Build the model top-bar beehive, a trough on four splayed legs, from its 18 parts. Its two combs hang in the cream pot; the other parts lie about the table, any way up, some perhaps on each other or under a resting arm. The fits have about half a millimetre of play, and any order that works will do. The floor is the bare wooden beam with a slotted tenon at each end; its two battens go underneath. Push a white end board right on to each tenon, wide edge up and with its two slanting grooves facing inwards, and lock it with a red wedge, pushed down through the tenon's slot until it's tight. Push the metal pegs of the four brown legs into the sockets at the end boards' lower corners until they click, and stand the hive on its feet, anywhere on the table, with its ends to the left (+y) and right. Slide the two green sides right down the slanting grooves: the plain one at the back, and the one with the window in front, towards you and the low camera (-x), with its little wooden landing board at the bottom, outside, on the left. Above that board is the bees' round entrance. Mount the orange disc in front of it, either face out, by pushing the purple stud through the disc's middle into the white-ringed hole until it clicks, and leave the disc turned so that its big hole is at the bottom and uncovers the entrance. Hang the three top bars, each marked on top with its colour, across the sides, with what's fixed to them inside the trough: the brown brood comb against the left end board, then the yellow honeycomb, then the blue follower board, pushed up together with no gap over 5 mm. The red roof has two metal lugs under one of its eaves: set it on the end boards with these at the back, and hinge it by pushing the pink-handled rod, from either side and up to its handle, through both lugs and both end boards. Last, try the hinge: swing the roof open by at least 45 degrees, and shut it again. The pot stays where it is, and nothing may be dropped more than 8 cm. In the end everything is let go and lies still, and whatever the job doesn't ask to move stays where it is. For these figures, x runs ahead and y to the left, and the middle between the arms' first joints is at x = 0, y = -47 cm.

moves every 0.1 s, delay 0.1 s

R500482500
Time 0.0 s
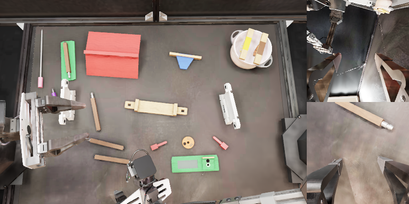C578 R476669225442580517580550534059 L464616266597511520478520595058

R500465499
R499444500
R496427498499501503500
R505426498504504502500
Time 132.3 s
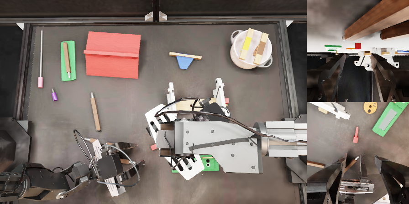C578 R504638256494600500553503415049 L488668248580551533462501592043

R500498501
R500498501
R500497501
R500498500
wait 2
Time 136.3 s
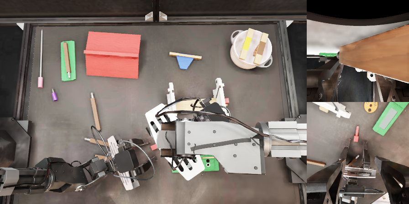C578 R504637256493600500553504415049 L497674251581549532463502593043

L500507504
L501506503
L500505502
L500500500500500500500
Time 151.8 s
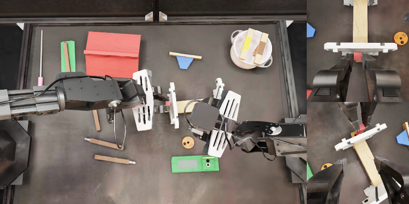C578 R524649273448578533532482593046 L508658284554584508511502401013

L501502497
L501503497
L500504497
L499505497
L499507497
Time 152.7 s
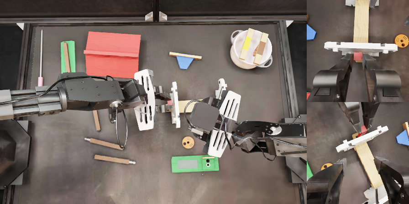C578 R524649273448578533532482593046 L510658285555583509512502401013

hold
hold
hold
L499500499500502501490
L498499497499505502490
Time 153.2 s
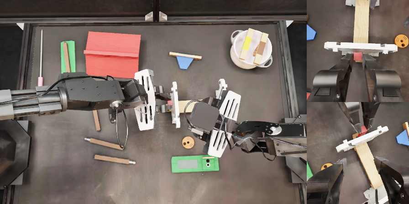C578 R524649273448578533532482593046 L510658284555583508511503401013

L499498498499504502490
L501498500
L501498501
L501499501
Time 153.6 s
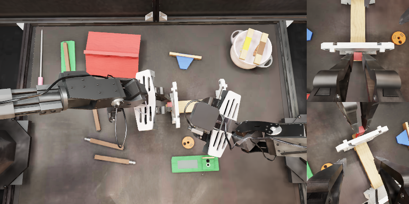C578 R524649273448578533532482593046 L509658283553584505507502400013

L502499502
hold
hold
hold
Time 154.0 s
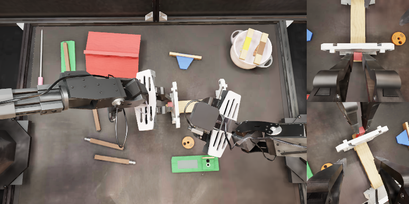C578 R524649273448578533532482593046 L510658284553584505507502400013

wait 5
L500500500
L499501500500499499490
L499502500
L498503499
L498504499
L497505500
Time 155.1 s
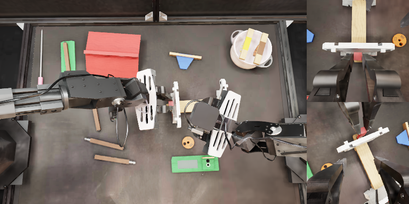C578 R524649273448578533532482593046 L510658284555584506507502400013

L497505499
L497506499
L496508499
L497509499
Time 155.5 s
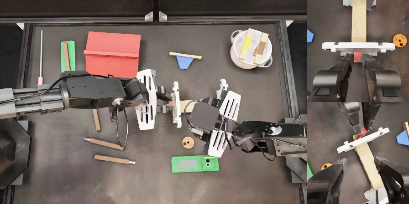C578 R524649273448578533532482593046 L510659284555583506508502400013

L497510498
L496513499
L496510499
L496507498
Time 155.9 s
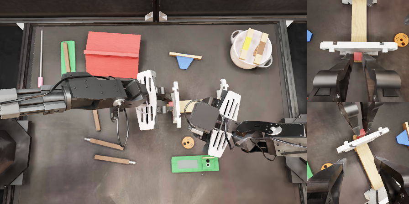C578 R524649273448578533532482593046 L511661284555583506508502400013

L496505498
L496506498
L496505498
L496505497
L497503498
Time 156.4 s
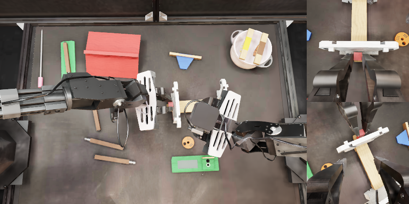C578 R524649273448578533532482593046 L510662284555583506508502400013

L498502499
hold
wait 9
L500503500
L501504500
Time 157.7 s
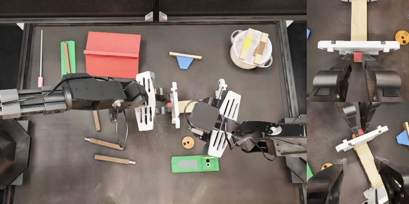C578 R524649273448578533532482593046 L510662284554584506508502400013

L500508500
L500509500
L500510500
L499511500
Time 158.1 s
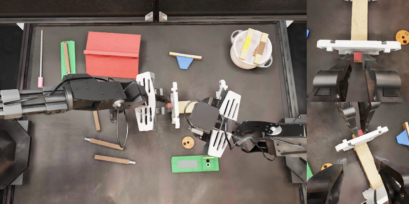C578 R524649273448578533532482593046 L510663284555583506508502400013

L499513500
L498515500
L497514499
L500500500500500500490
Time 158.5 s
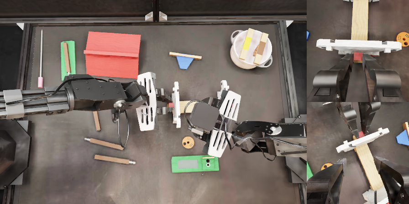C578 R524649273448578533532482593046 L511664284557582506508502400013

L500500500
hold
L499502499
L499505499
L499507500
L499509499
L499511500
L498514500
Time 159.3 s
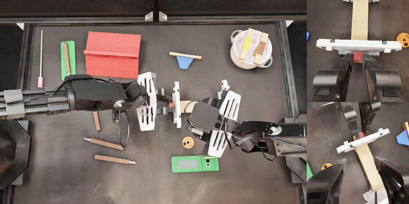C578 R524649273448578533532482593046 L511664284557582506508502400013

L497516499
L497515499
L496514499
L496513499
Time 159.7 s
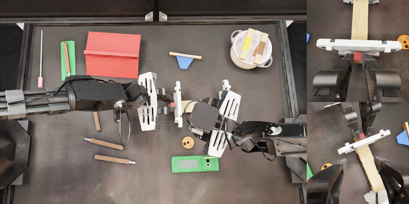C578 R524649273448578533532482593046 L512664284559581507508503400013

L496513499
L496513499
L496513499
L495514499
L496513499
L495514498
L495514499
L497509499499500502490
L498504499500500501490
L498505499500500501514
L498505499500500501514
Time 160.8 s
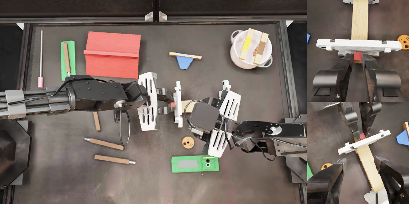C578 R524649273448578533532482593046 L512664284559581507508503400014

L498506499499500501511
hold
hold
hold
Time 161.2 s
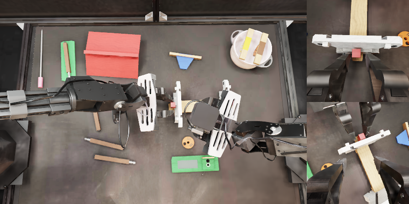C578 R524649273448578533532482593046 L511666284557582506507502400025

hold
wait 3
L500499502
hold
hold
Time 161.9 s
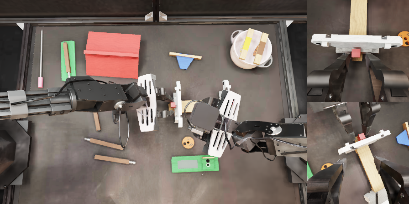C578 R524649273448578533532482593046 L511666284557582506507502400025

hold
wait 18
R501497502499499498510 L492487498
R502495504498498495510 L483474498
R500493504498499496506 L485477498
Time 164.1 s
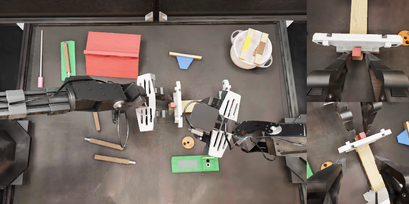C578 R524649273450581532529481594055 L509663283557582506507502400025

R500492505497499496500 L481474498503504502500
R500490505497497494500 L474474498505508504500
R500490506496498494500 L472474498505509505500
R500491507495497491500 L471473499506510506500
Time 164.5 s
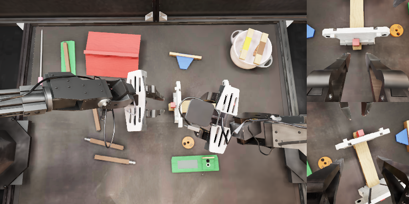C578 R525647275456585528524482595055 L502654283555583505500507400025

R500493508494496488500 L468473498507511507500
R500495507494497489500 L471477497506510506500
R501499508493497489500 L470478497506510506500
R501502507493495488500 L468477498507512507500
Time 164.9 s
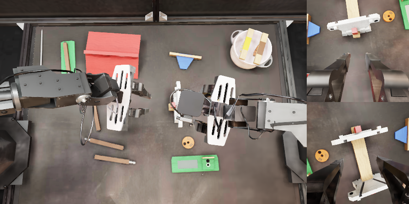C578 R526646277466592521517484597055 L494646282550587505488513401025

R500502507493496489500 L472479498506511506500
R500508507493495489500 L471479498506510507500
R500515507493494488500 L469477498507511507500
R500514507494495489500 L471480498506511507500
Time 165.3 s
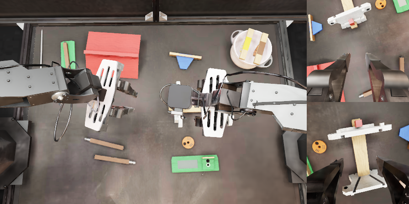C578 R527650279482598511506490599055 L483636281543590506472520406025

R500517507494496490500 L471479498506511507500
R500520506494496491500 L469477498506511507500
R500519506496496492500 L473479499506510506500
R500516506497497494500 L476480500506510506500
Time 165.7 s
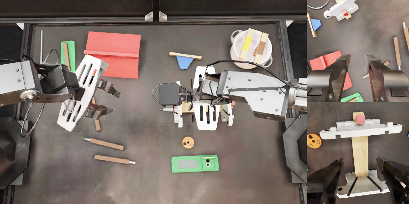C578 R528657282495600504500496600055 L473629279537593506458523412025

R499513505497497495500 L479481501506509505500
R498510504497498496500 L480482500505508505500
R499505503498499498500 L484484500504507504500
R498500502 L488488500504506503500
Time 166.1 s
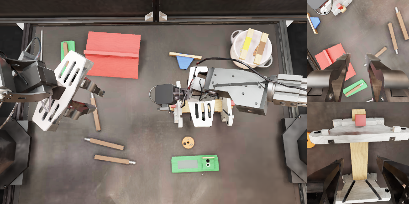C578 R528662283501600501498499600055 L466623279533594508448525418025

R497497501 L491490500503505502500
R499497501 L493492500503504502500
R499497502 L496495501502502502500
R498497501 L496496500502502502500
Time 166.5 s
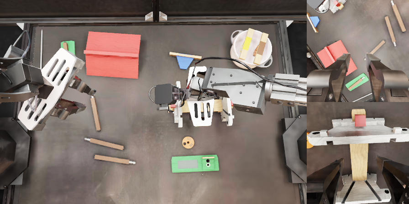C578 R528662283501600500497500600055 L463620279531595509445526421025

R498496500 L497495500502503501500
R499497501 L496495499502504502500
R499498501 L496494500502504502500
L497496499502503502500
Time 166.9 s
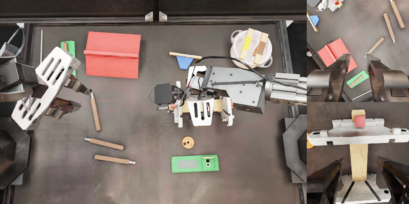C578 R528662283501600500497500600055 L461618279530595510442526423025

L499498499
R500498500
L502500499
L502500500
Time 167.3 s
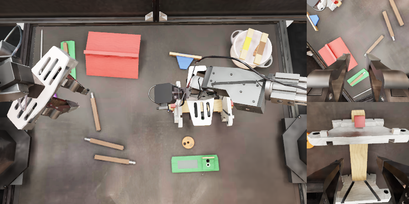C578 R528662283500600500497500600055 L460617279529595511441526423025

hold
hold
L501502500
L501502501
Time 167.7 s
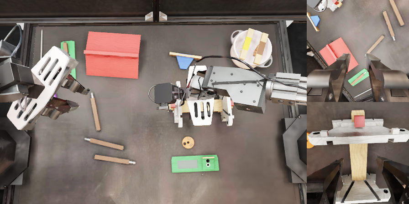C578 R527661283500600500497500600055 L460617279529595511441527424025

hold
hold
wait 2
R500506500
R500513500
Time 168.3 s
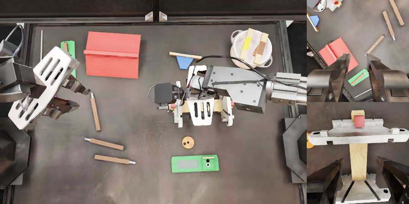C578 R527661283500600500497500600055 L461617279529595511441527424025

R500518499
R503523498
R505520497499500497500
R505518498
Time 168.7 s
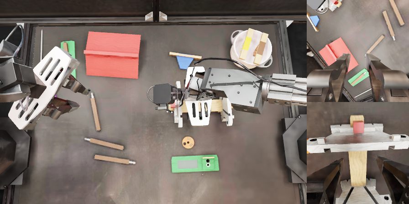C578 R526665283498600501497499600055 L461617279529595511440527424025

R505518498
R505518498
R506516497499500497500
R505514498
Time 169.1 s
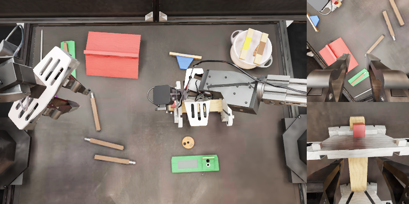C578 R526668283498600501497499600055 L461617279529595511440527424025

R506515497
R506515497
R506514497
R506511498
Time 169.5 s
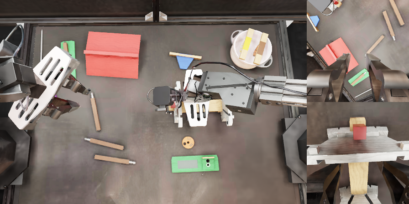C578 R526670283498600501497499600055 L461617279529595511440527424025

R505509498
R506509497
R505508497
R506508497
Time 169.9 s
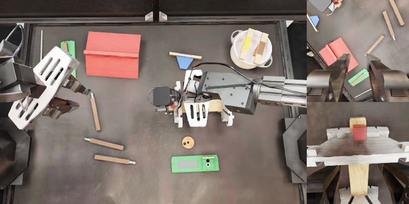C578 R526671283499600501497499600055 L461617279529595511440527424025

R505507498
R502504499
R501502499
hold
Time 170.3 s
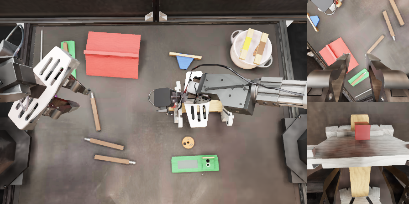C578 R527672283500600500497500600055 L461617279529595511440527424025

hold
hold
R500500500500500500460
R500500500500500500460
R500500501500500500460
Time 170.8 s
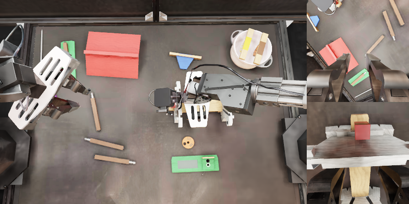C578 R527672283500600500497500600039 L461617279529595511440527424025

R500500500500500500465
R500500500500500500465
R500500500500500500465
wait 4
R500485499
R500471499502500501490
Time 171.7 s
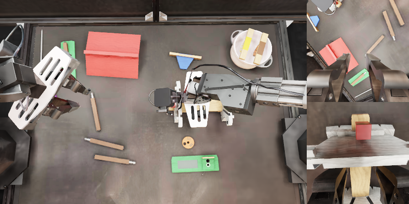C578 R528672283501600500497500600035 L461617279529595511440527424025

R498470500
R491472498509500506490 L506504498498505496533
R488476493516500509490 L513507498496509492533
R487478489520499511490 L519511499495512488520
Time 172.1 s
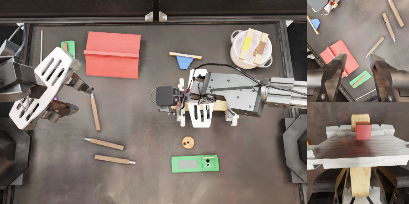C578 R528665282499600509500491600035 L463617278534594507437528428054

R489481488521498510490 L521514499494513486500
R489483489521497510490 L522516498494514486500
R490483490521497510490 L523515498493514486500
R489483490521497510490 L523515497493514485500
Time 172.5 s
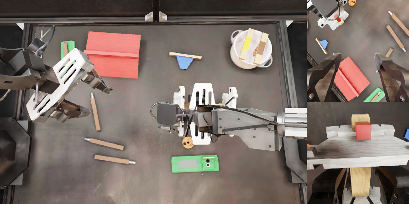C578 R526662278491595530503470595035 L470621278548588496430535437057

R490483491522497510490 L523515497492514485500
R490483490522498509490 L523514497493514485500
R491483490522498509490 L523514497492514486500
R490483490522497509490 L523513497492514486500
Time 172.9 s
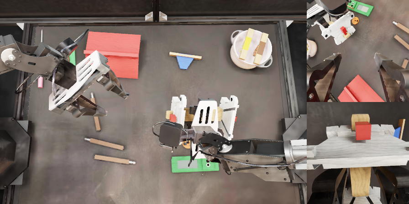C578 R523657274479581555509446584035 L480626277561576477425546452057

R491486490522498508490 L523512497492514485500
R492487489522498507490 L523510496491514485500
R491486489522498507490 L524508497492514485500
R492487489522499507490 L525506499492514484500
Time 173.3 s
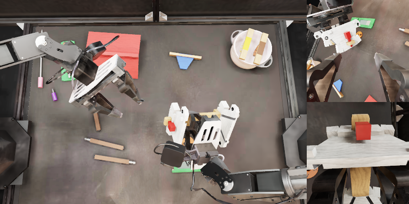C578 R521654270472563573515428568035 L488632275566562458425555463057

R492486490522499508490 L524506498492514484500
R491485489522499509490 L524505499493514484500
R490483487522499509490 L524505498493515484500
R489482487522499509490 L524504498493515484500
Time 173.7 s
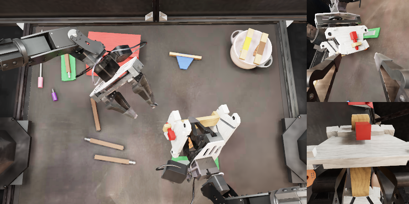C578 R520651267469540586521415548035 L496636274566546441429565473057

R489481486522499510490 L524503499493515483500
R489483486520499510490 L523504499493515483500
R491484487519499509490 L523503498493515483500
R492485489516500508490 L523503497494516483500
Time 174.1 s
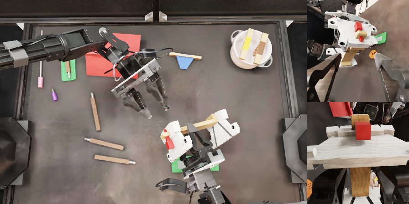C578 R518648264466516593529408526035 L504640274560530426438575480057

R492487490513500507490 L524501496494516482500
R493488492510499506490 L522500493494516483500
R494490493508499506490 L519499493495514485500
R495491494506499505490 L515496495496511487500
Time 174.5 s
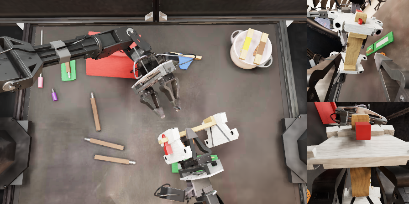C578 R516646262466502594534407515035 L511645274549515414448584485057

R496492494503499504490 L513494496497509489500
R497493496502499503490 L511493497497508490500
R497493496501499503490 L510492496498507490500
R497494496501499503490 L509491496498506491500
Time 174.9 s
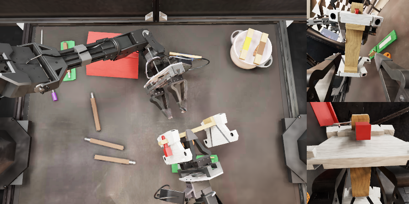C578 R516645262466500594534407512035 L515647274541508409454588487057

R496494496501499503490 L509490496498506492500
R498495497 L509491496498505492500
R498497498 L508490496498505492500
R500498499 L505491495498503494500
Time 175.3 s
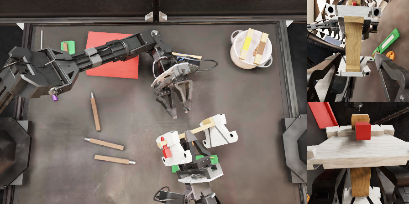C578 R516644261465499594536408512035 L518647274536504407459590488057

L502493495499502496500
L501494494499501497500
L501495494
L501495494
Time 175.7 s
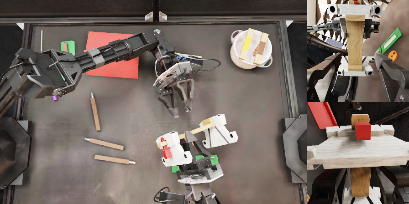C578 R516644261465498594537408512035 L518646274536503407460591487057

L501495494
L501493495
L501494494
L501494494
L501495494
L501495494
L501495494
L501495494
L501495494
L501495494
L501495494
L503495490
L506495483
L507495479
L508496474
L507495472499503499500
L507495471499503499500
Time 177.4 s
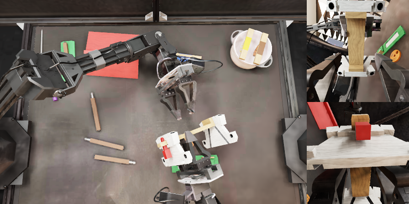C578 R516644261465498594537408512035 L520646271537503407461591487057

L505495475499503499500
L504494480
L503495481
L504495480
